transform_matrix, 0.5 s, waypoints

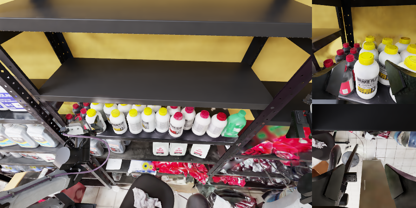R 275 -563 195, 46 1 -89, 1 -100 -1, 87. L 335 353 167, 92 19 34, 21 -98 -1, 87. Camera -49 9 703, 68 3 -74, 5 -100 0
right matrix: 0.888 0.007 0.459 0.275 0.003 -1.000 0.011 -0.563 0.459 -0.009 -0.888 0.195; gripper: 0.087
left matrix: -0.327 0.208 0.922 0.335 -0.078 -0.978 0.193 0.353 0.942 -0.008 0.336 0.167; gripper: 0.087

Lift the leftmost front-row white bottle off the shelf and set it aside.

left matrix: -0.346 0.207 0.915 0.336 -0.076 -0.978 0.192 0.350 0.935 -0.003 0.354 0.165
